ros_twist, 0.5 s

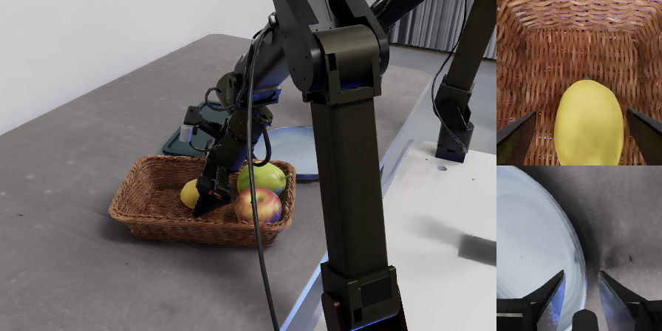R 240 -224 28, 14 43 -89, -31 -84 -45, 29. L 344 122 40, 43 25 -87, 46 -89 -3, 80. Camera -61 705 545, 40 -75 -53, -88 -48 1

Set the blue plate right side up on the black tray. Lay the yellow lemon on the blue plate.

right_twist: {linear: {x: 0.000, y: -0.001, z: 0.000}, angular: {x: 0.00, y: 0.00, z: 0.00}}
right_gripper: {position: 0.028}
left_twist: {linear: {x: 0.001, y: 0.001, z: 0.000}, angular: {x: 0.00, y: 0.00, z: 0.00}}
left_gripper: {position: 0.079}
